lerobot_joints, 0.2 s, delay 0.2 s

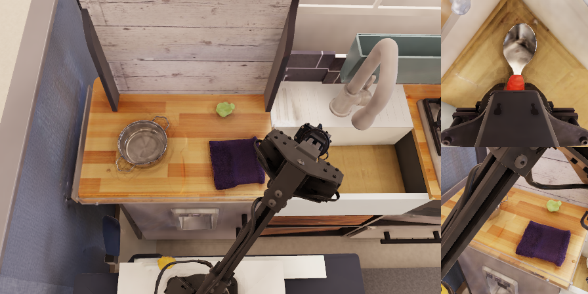R joints -38 43 8 0 39 -80, 282 -223 68, -2 -1 -100, 67 -74 0, 20. Camera 0 -3 838, 40 -5 -91, -2 -100 5
{"j1.pos": -37.7, "j2.pos": 42.7, "j3.pos": 8.4, "j4.pos": -0.4, "j5.pos": 38.9, "j6.pos": -79.8, "grip.pos": 40}

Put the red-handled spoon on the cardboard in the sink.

{"j1.pos": -38.4, "j2.pos": 44.5, "j3.pos": 7.9, "j4.pos": 0.6, "j5.pos": 38.2, "j6.pos": -80.5, "grip.pos": 0}
